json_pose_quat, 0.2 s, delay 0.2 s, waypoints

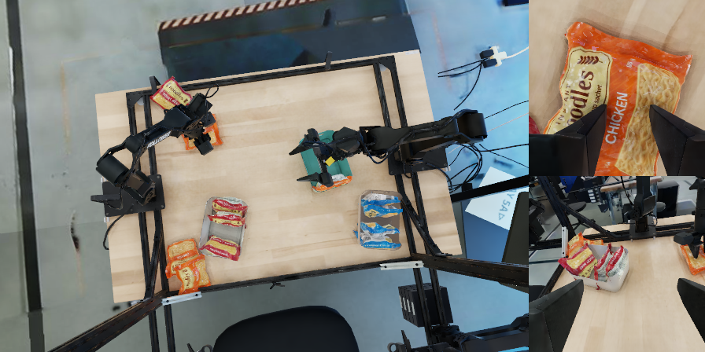R -18 -54 252, -16 91 -37, 98 9 -18, 79. L 181 240 37, 6 -17 -98, -93 -38 1, 35. Camera -209 74 1448, 15 -2 -99, -15 -99 0
{"right": {"position": [-0.018, -0.054, 0.252], "rotation": [0.461, -0.593, -0.579, -0.318], "gripper": 0.079}, "left": {"position": [0.181, 0.240, 0.037], "rotation": [0.053, 0.827, -0.556, 0.071], "gripper": 0.035}}

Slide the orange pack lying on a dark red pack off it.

{"right": {"rotation": [0.459, -0.590, -0.583, -0.319], "gripper": 0.080}, "left": {"position": [0.182, 0.219, 0.036], "rotation": [0.055, 0.827, -0.555, 0.072]}}
